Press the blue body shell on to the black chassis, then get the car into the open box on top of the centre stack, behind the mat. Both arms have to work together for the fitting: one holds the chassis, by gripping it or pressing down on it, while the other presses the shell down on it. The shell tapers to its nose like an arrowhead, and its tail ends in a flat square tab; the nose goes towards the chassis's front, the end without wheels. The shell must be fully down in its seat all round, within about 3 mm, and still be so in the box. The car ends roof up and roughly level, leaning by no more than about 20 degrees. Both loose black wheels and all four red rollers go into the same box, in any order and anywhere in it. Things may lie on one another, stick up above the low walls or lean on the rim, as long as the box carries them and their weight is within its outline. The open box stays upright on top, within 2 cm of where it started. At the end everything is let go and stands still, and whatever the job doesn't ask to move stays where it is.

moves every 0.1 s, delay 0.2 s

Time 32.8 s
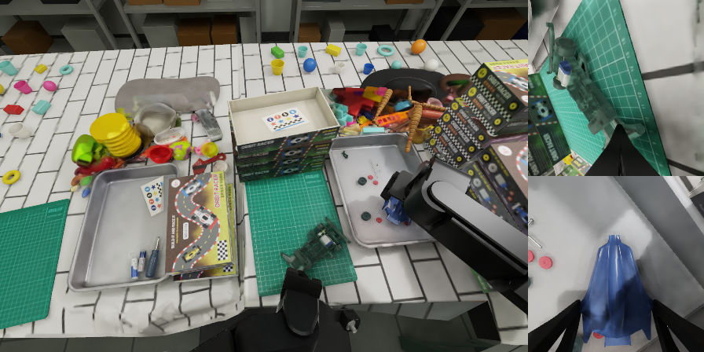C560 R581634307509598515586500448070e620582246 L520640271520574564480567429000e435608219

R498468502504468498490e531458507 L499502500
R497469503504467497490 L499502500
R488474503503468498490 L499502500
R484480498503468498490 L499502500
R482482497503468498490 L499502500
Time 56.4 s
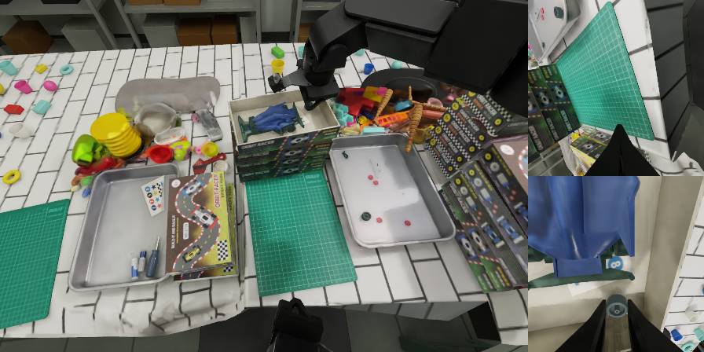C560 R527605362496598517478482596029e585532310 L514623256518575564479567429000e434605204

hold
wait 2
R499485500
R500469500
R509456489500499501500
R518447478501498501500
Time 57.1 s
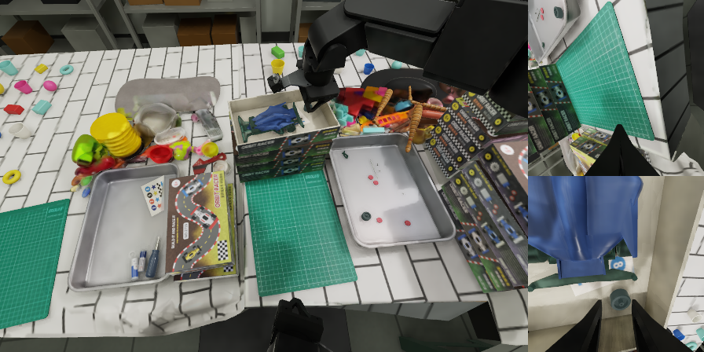C560 R527604360497599515479485596029e586531310 L514623256518575564479567429000e434605204

R536465463500498500500
R541485451498498499500
R538499442496497499500
R536507439496496499500
R534522440495496499500e541501469
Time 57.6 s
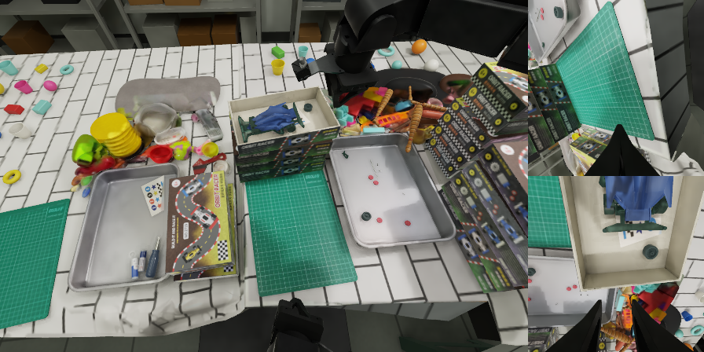C560 R541589344498599512479488597029e605525301 L514623256518575564479567429000e434605204

R534531443495497499500e536504470
R534537447496497498500
R532539446496498499500
R532540446495498499500
R532538448495498500500
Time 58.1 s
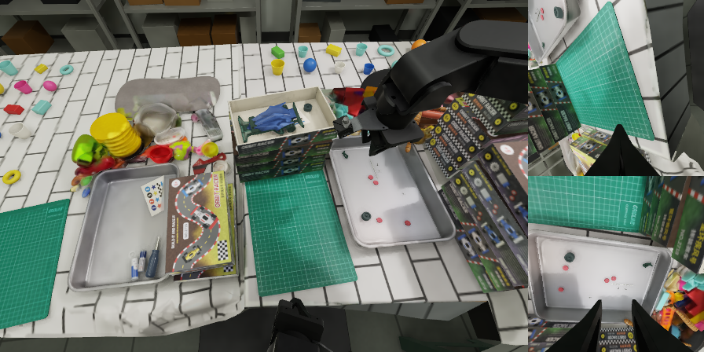C560 R558604320499600506476494597029e622529287 L514623256518575564479567429000e434605204

R529539454496499499500
R527541457496500499500
R514543472497499500500
R507543485
R504532496
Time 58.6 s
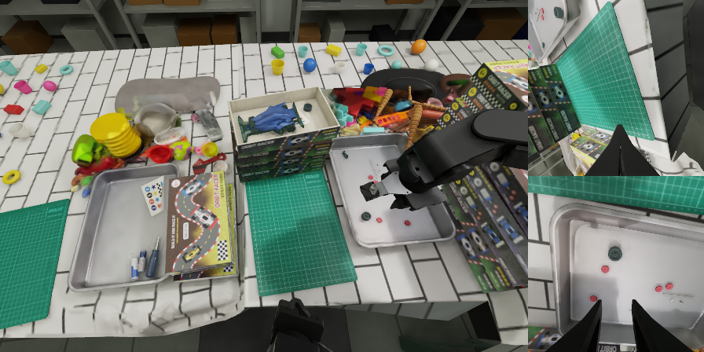C560 R570625301499600501474498597029e630537276 L514623256518575564479567429000e434605205

R501523499
R501512501e498510499
R502507500e499507498
R501503500
R501499503
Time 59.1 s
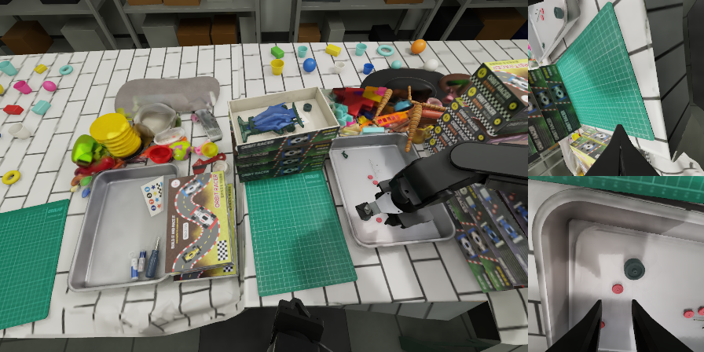C560 R571636299500600500475500597029e629543275 L514623256518575564479567429000e434605204

R500499503
R500499503
R500499503
R500499502
hold
hold
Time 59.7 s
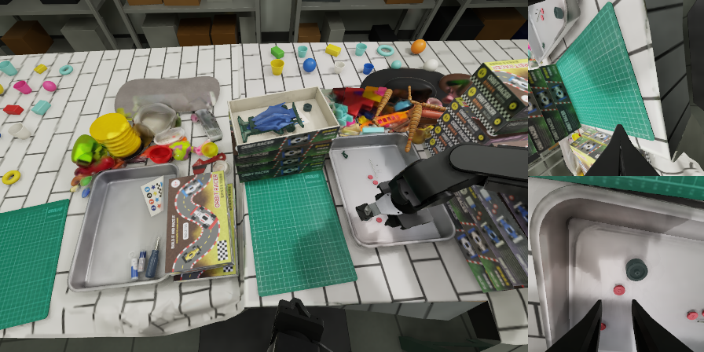C560 R571636300500600500475500597029e628544275 L514623256518575564479567429000e434605204

R500504501
R500510501
R500513500
R500514497
R501511497
R502508496
R502506497
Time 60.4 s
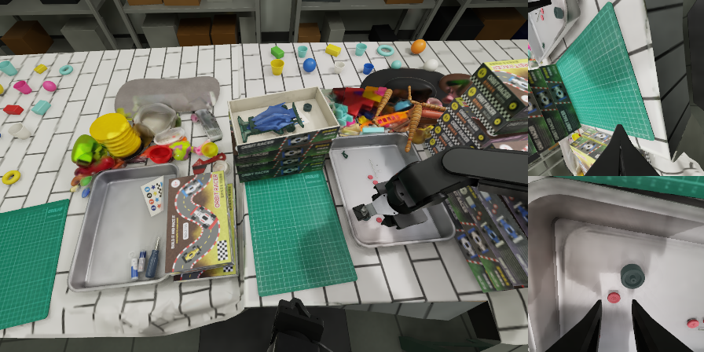C560 R570639301500600501474499597029e627546276 L514623256518575564479567429000e434605204

R501505496
R501504496
R501504496
R501503496
R501503496
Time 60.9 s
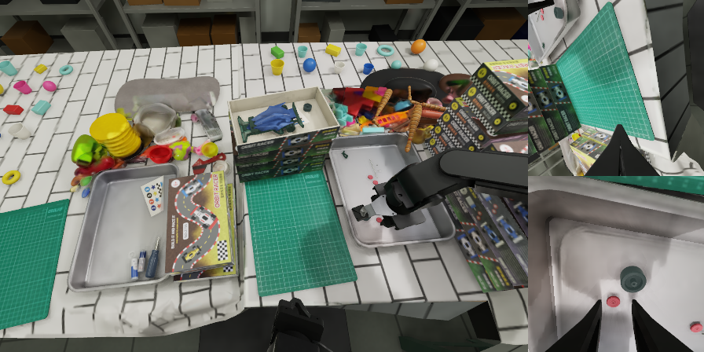C560 R571640301500600501475499597029e627547276 L514623256518575564479567429000e434605204

R500502496
R500502497
hold
hold
hold
R500500500500500500477
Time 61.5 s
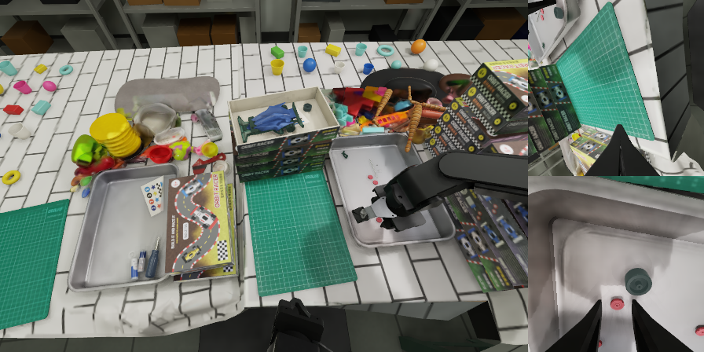C560 R571641300500600501474499597029e627547276 L514623256518575564479567429000e434605204

R500500500500500500477
R500500500500500500489
hold
hold
hold
